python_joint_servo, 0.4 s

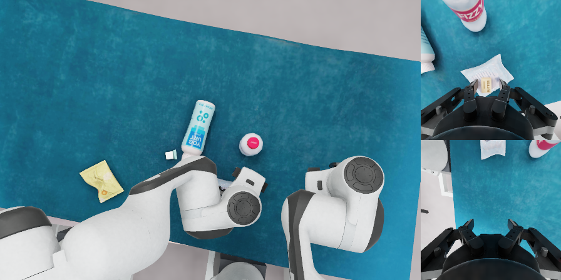R joints 7 -23 -34 -157 -31 129 -146, 311 -438 170, -14 -15 -98, 98 13 -16, 84. L joints -35 19 -24 -135 15 151 -95, 255 -191 58, -1 0 -100, -35 -94 0, 53. Camera 317 -118 1198, 9 2 -100, 15 -99 0
right.servo_j([0.118, -0.402, -0.587, -2.734, -0.547, 2.254, -2.548])
right.gripper.move(0.084)
left.servo_j([-0.603, 0.326, -0.415, -2.354, 0.255, 2.630, -1.653])
left.gripper.move(0.053)

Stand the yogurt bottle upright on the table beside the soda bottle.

right.gripper.move(0.085)
left.servo_j([-0.532, 0.155, -0.433, -2.425, 0.167, 2.583, -1.580])
left.gripper.move(0.085)
